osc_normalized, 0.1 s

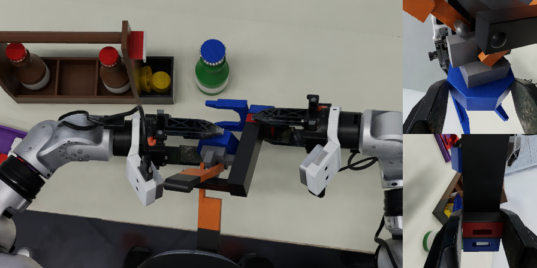R 294 -58 218, 4 95 -30, 39 26 88, 30. L 261 8 217, 8 -99 -11, -37 8 -93, 53. Camera 80 3 967, 25 3 -97, 11 -99 0

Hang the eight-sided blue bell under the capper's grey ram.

[0.004, -0.006, 0.002, -0.001, 0.003, -0.012, 1.00, -0.001, 0.001, -0.003, -0.113, 0.030, 0.045, 0.70]
